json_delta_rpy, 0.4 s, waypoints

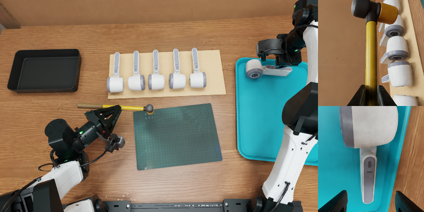R 494 -377 104, 12 -9 -99, 99 -6 12, 49. L 303 181 142, 69 -71 -15, -20 2 -98, 13. Camera 65 39 801, 35 2 -94, -1 -100 -2

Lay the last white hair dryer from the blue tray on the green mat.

{"right": {"position": {"x": 0.1, "y": -2.4, "z": -78.2}, "rotation": {"roll": 1.9, "pitch": 6.6, "yaw": -0.7}, "grip": 0.51}, "left": {"position": {"x": 0.2, "y": 0.3, "z": -0.1}, "rotation": {"roll": -0.1, "pitch": 0.1, "yaw": 0.1}, "grip": 0.00}}
